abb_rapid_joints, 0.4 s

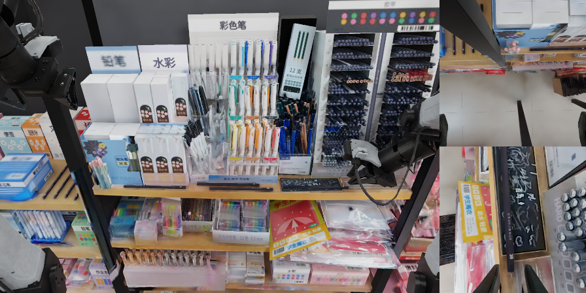R joints -15 107 63 -34 -37 -102, 370 -303 53, 31 54 -78, 94 -8 32, 18. L joints 13 77 98 -85 5 12, 272 357 315, 44 1 -90, -1 -100 -1, 98. Camera -251 -6 570, 83 5 -56, 5 -100 -3
T_ROB_R: MoveAbsJ [-14.9,107.1,62.5,-34.0,-37.0,-101.8], vmax, fine, tool0;
T_ROB_R: g_MoveTo 17.9;
T_ROB_L: MoveAbsJ [12.9,77.4,97.7,-84.6,5.1,12.4], vmax, fine, tool0;
T_ROB_L: g_MoveTo 98.2;

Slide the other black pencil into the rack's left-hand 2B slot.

T_ROB_R: MoveAbsJ [-14.9,110.1,62.5,-31.3,-37.6,-102.2], vmax, fine, tool0;
T_ROB_R: g_MoveTo 18.2;
